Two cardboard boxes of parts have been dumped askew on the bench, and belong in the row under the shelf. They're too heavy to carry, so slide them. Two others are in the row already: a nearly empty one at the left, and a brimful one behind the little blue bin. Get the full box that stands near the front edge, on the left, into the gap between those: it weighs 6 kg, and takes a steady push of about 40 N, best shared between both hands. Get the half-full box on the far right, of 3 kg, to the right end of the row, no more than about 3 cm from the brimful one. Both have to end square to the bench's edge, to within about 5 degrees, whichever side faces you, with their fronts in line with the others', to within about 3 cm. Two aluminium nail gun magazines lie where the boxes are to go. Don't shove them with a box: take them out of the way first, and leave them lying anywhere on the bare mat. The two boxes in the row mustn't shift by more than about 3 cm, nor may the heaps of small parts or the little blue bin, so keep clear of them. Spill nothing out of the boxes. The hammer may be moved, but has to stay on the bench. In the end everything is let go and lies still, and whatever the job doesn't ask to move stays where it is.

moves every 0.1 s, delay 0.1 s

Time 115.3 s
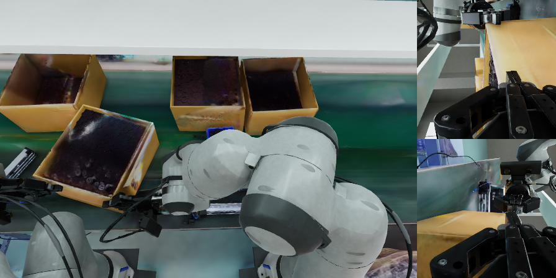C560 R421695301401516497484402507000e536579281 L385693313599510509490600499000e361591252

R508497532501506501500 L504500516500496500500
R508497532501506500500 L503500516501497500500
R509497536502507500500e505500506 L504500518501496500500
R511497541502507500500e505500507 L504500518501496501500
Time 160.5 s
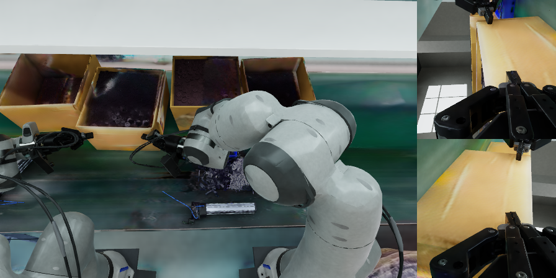C560 R442699368410521537479402504000e544584297 L396698367594509532491600497000e359599272

R503492514 L501495510
R502490515 L501492510
R501488517 L501492509500498500500
R502485519502502501500 L500490511
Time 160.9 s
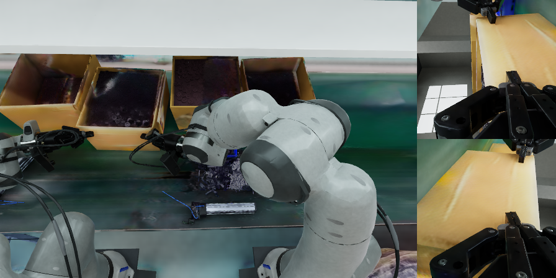C560 R443698369409523535477403505000e543585298 L396697369595510531490599497001e358600273

R503485521502503501500 L500490512500497499500
R505485522502504501500 L500491514500497499500
R507486523502504501500 L500493515500497499500
R507484528502505501500 L500493516501497499500
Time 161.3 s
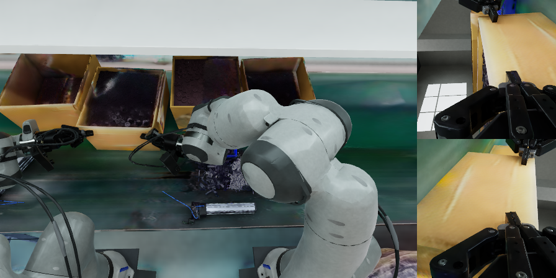C560 R443698369409524535476403504000e543585298 L396695369594511532490599496001e359599272

R504486527502504501500 L499493517501496499500
R505483536503506502500e503502504 L499493518501496499500
R500500500500500500500 L500500500500500500500
R500500500500500500500 L500500500
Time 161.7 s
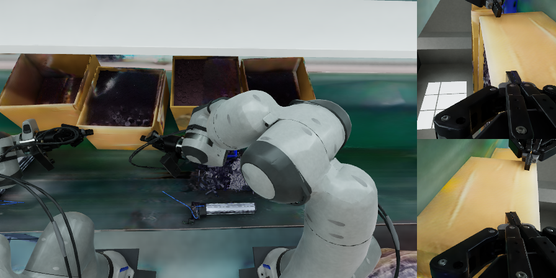C560 R442699367409524534476403504000e543585298 L396695370594510533490599496001e359599272

R501502499
R499505490
hold
R501499502
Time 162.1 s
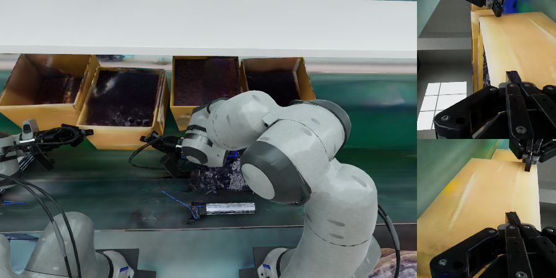C560 R442699367409525534475403504000e543585298 L396695370594511532490599496001e359599272

hold
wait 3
R503498504501502501500 L500502499
R504496509503504503500 L502503498
R504496511503503503500 L502502501501499499500
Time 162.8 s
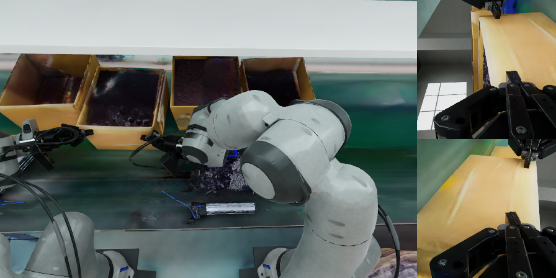C560 R443698369410522537477403503000e543585298 L396695370594511532490599496001e359599273

R503498511501502501500 L502501503
R501497513 L501497507
R502493517 L501494510
R503490519 L501492512
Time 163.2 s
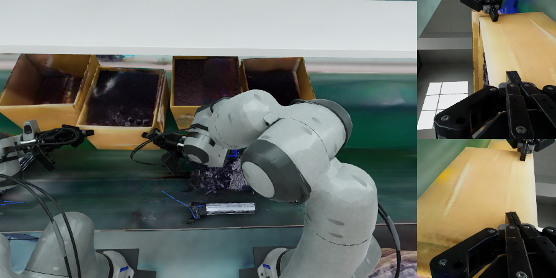C560 R444698370410522537477403503000e544585298 L396695370594510532491599496001e359599273

R505487521 L501490514
R506485522502503501500 L500490515501497499500
R507485523502504501500 L500491516501496500500
R508486524502504502500 L500491517501496500500
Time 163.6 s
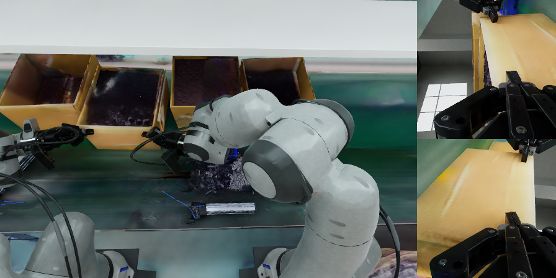C560 R444696371410523536476403503000e544584298 L396694371594510532490599496001e359599273

R507488524502504501500e504500503 L500493517501496500500
R507489526502504501500 L499493518501496499500
R506490526502504501500e503502504 L499495517501496499500
R506490527502504500500 L498495518501496499500
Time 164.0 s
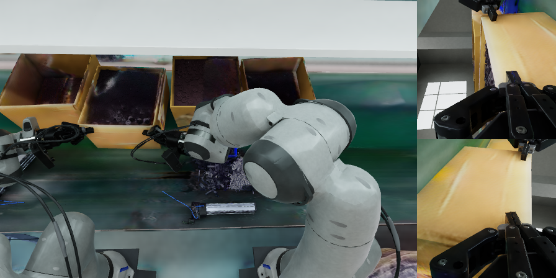C560 R445696372410523537476403503000e544584297 L396694372594511533490599496001e360598273

R506490530502504501500e503503506 L497495518501496499500
R504490532502504501500e502504507 L497495519501495500500
R504491531502504500500 L497495520501495500500
R503486542503505501500e501506509 L497495522501495500500
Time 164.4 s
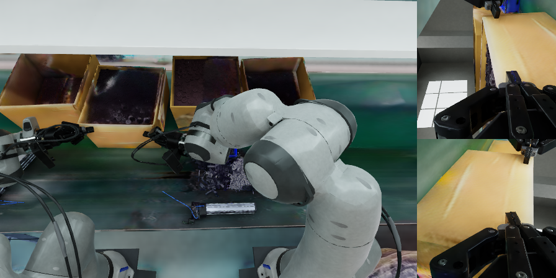C560 R445696373411523538477403503000e544584297 L396693372593510534491599496001e360598273

R503491533502503500500 L499496522501495500500
R504489536502505501500e502506509 L499497519501496500500
R501493532501503500500 L499497520501495500500
R500500500500500500500 L500500500500500500500
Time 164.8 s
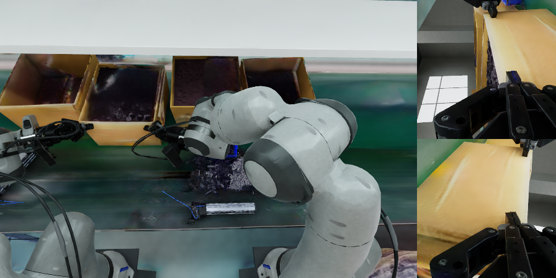C560 R446695375411524538475403503000e545584298 L396692375593510536491600496000e360598273

R500500500 L500500500
hold
R499503496
hold
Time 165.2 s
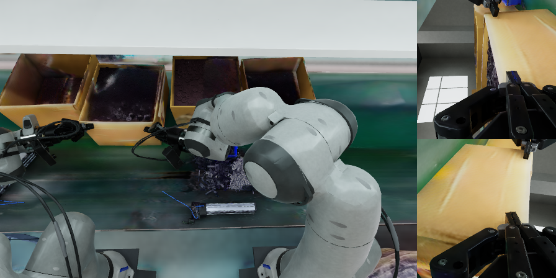C560 R446695375411524539475403503000e544584298 L396692375593510536491600496000e360598273

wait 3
R497503504 L502507500
R493506508500502501500 L504514499
R495503512 L503509503
R499499513 L501500507
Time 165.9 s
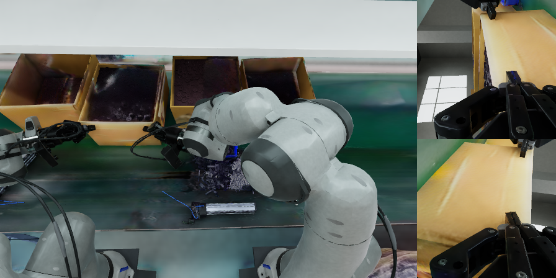C560 R443697376411523539476403503000e544585298 L397696375593510536491600496000e360599274

R502493517 L499493511
R503490520 L499490513501498500500
R505488521 L499489515501497499500
R509486522502503501500 L498489516501497499500
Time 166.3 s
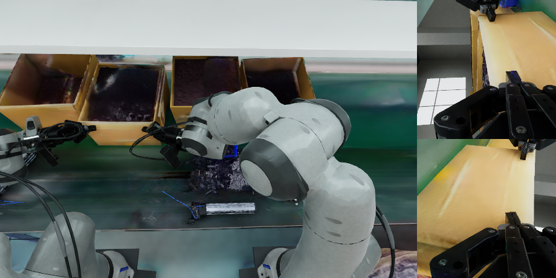C560 R443697376411524538475403504000e543585299 L397695375593511535490599495001e360599274

R508486523502503501500 L498491518501496499500
R508489523502504501500e504500502 L498493516501497499500
R508489524502504501500 L498493518501496500500
R509486531503505501500e504501504 L497493519501496500500
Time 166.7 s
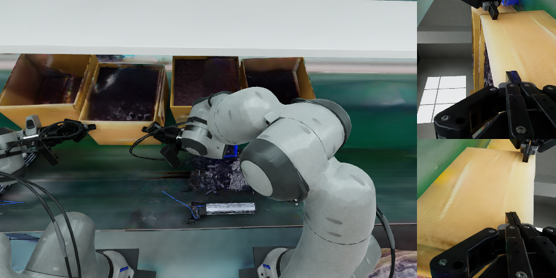C560 R444696377411524538475403504000e543585299 L397694376593511536490599495001e360598274

R507490527502503501500 L497493520501496500500e501501504
R508485539503505501500e503504506 L496494521501495500500
R506491531502503500500 L495494522501495499500
R504491533502505501500e501506507 L498497518501496499500e500503505
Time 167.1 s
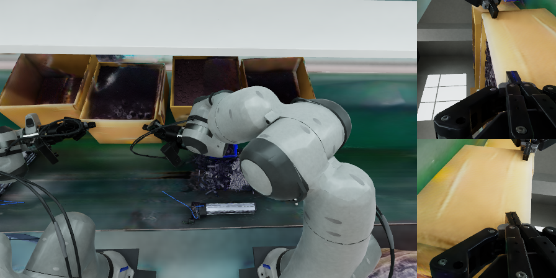C560 R444695379411523539476403503000e543585299 L397693378592511538490599496001e360598274

R503493531501503500500 L499497520501496499500
R502493533501505501500e500508509 L499498517500497500500
R502493530501504500500 L498498518500496500500
R502490540502505501500e500509510 L497498518500496500500
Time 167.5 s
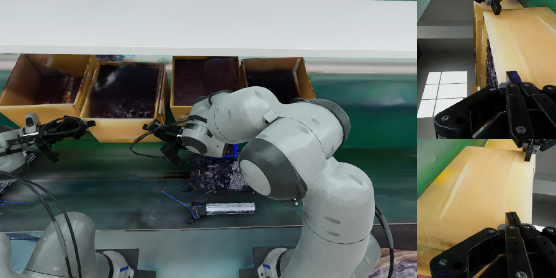C560 R444695380412523540476403503000e543586299 L396693379591510539491599495000e360598275

R500500500500500500500 L500500500500500500500
R500500500500500500500 L500500500
L499500495
R499505490 L499500495
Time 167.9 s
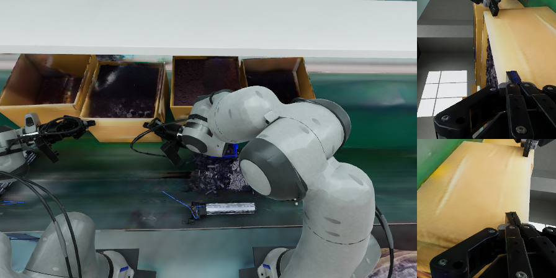C560 R444697377411524539475403503000e543586299 L396693379591510539491599495000e360598275

L499500496
R501498501
hold
hold
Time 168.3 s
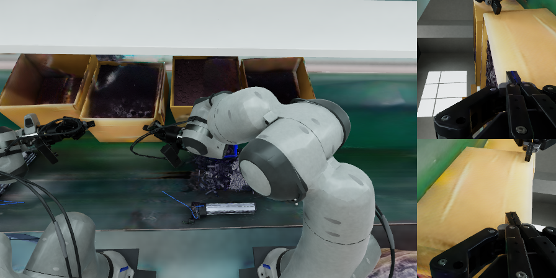C560 R444696377411524539475403503000e543586299 L396693378591510539491599495000e360598274

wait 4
R501500504500499501500 L501505499
R500500509500498502500 L503510499
R501500513 L503509502501499500500
R501501514 L502504505
R500497512 L501496509
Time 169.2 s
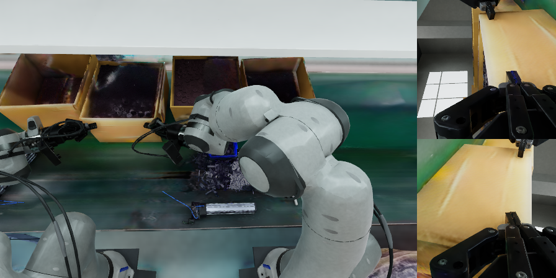C560 R444696380410523537477403503000e543587300 L397696378591510540491600496000e360600275

R502493516 L501492510
R503491517 L502492510
R504489518 L501490511
R505488520502502501500 L500491512500498500500
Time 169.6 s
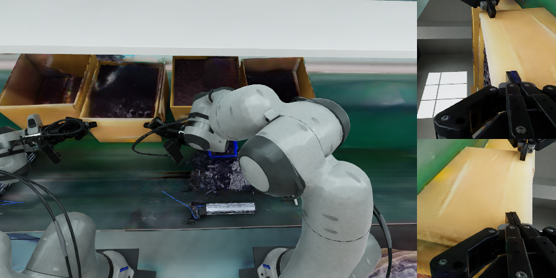C560 R444696380409524535475403504000e543587300 L397695379592510539490599496001e360599275

R505487521502502502500 L501490515500497500500e504497502
R505488522502502502500 L501491515
R505490523502502502500 L501493515501496499500
R505490524502502502500 L500493516501496499500
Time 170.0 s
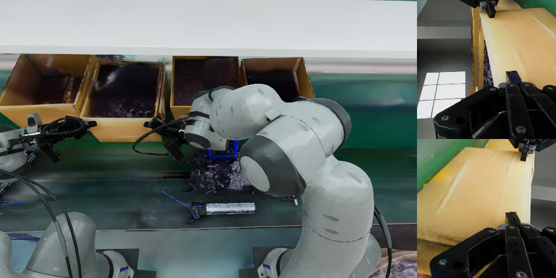C560 R445695381409525534475403503000e544586300 L397694380591511539490599495001e361598275

R503491524502503502500 L498494515501496499500
R505491524502503502500 L500493519501496499500
R506491525502503502500 L502495517501497500500
R507490527503503502500e502504506 L501495517501497500500
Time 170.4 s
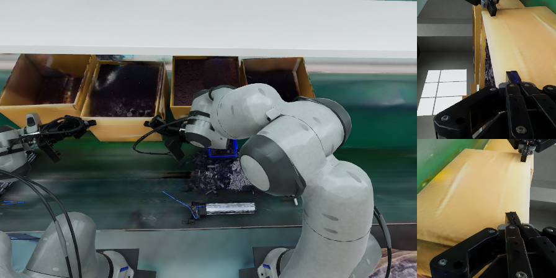C560 R445695382409524533475403503000e544587301 L397693380591510540491599495001e361599276

R505492526502503502500 L498495517500496500500
R506493523502503501500 L498495515500496499500
R507493525502503501500e502504506 L497496514501496500500
R505493526502503501500e501505506 L496496515501496500500
